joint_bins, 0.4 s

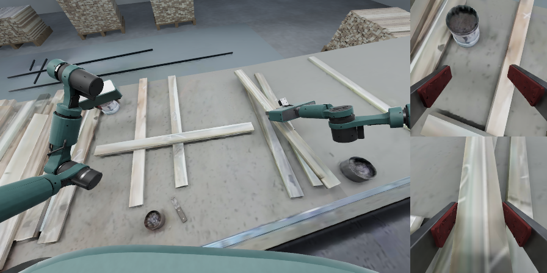R joints 8 50 142 94 7 -29 -82, 728 -291 71, 65 26 -71, 37 -93 0, 49. L joints -143 -83 115 -105 6 116 -50, 697 462 141, 45 28 -85, 53 -85 0, 70. Base. Head 3 58. Camera 260 3 570, 54 4 -84, 4 -100 -3

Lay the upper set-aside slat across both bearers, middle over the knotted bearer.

130 149 122 136 116 154 105 14 128 128 128 128 128 128 128 206 128 128 128 128 128
